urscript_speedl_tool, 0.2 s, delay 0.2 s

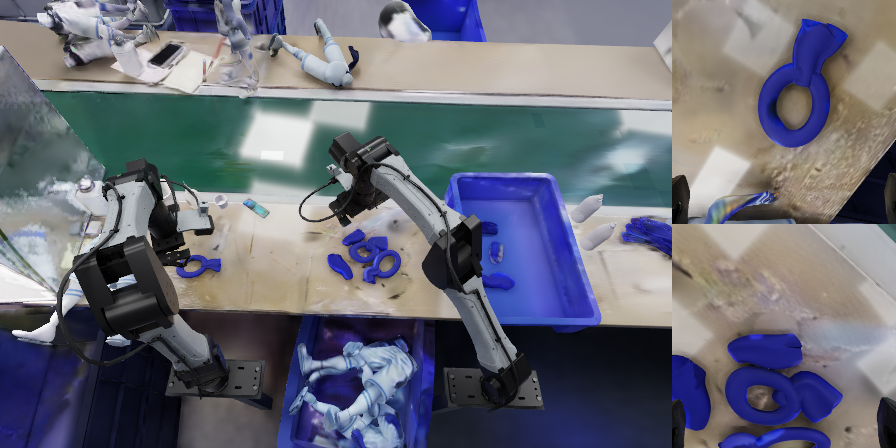R 64 809 495, -5 100 8, 81 -1 59, 95. L -369 808 399, -1 100 0, 37 1 -93, 97. Camera 922, 1 87 50, 100 -1 0

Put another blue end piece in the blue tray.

speedl(in_tool([-0.002, -0.005, 0.032, -0.01, -0.02, 0.02]), a=5) # right
rq_move(8) # right
speedl(in_tool([0.000, 0.000, 0.000, 0.00, 0.00, 0.00]), a=5) # left
rq_move(2) # left
